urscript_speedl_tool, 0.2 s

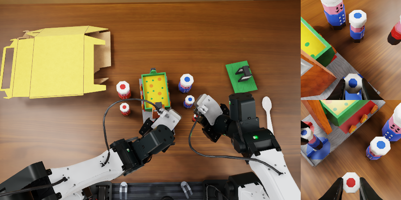R 156 795 201, -50 76 41, 64 0 77, 19. L 53 820 188, 45 65 61, 78 4 -62, 19. Camera 917, 0 95 31, 100 0 0

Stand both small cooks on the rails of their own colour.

speedl(in_tool([0.000, 0.000, 0.000, 0.00, 0.00, 0.00]), a=5) # right
rq_move(241) # right
speedl(in_tool([-0.022, 0.000, 0.018, 0.03, -0.06, 0.04]), a=5) # left
rq_move(240) # left
